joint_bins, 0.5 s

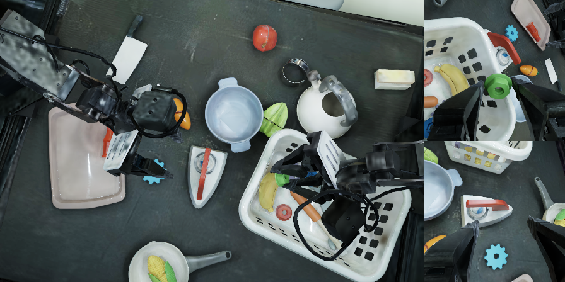R joints -16 -9 43 -12 6 -10, 115 -62 140, 22 72 -65, 96 -3 29, 60. L joints 17 -22 55 13 8 -64, 106 129 145, 24 -73 -64, -45 -67 59, 34. Camera 171 14 753, -16 -3 -99, -23 97 1

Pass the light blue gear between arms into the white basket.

127 138 113 139 167 132 255 130 136 116 118 170 134 130
